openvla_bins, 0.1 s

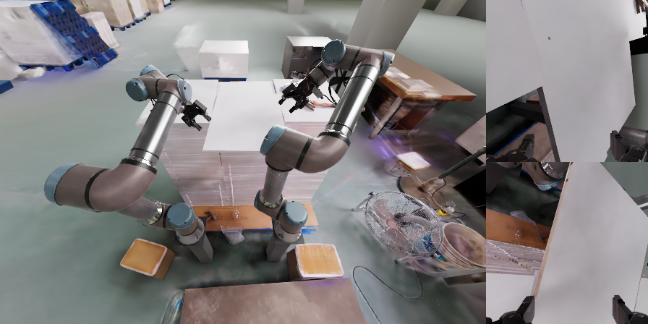R 209 -272 848, -64 55 53, -74 -25 -63, 88. L -180 -177 810, 69 63 36, 65 -32 -69, 88. Camera 567, 1 -66 -75

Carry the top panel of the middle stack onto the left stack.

130 132 125 126 125 129 255 128 128 128 128 128 128 255
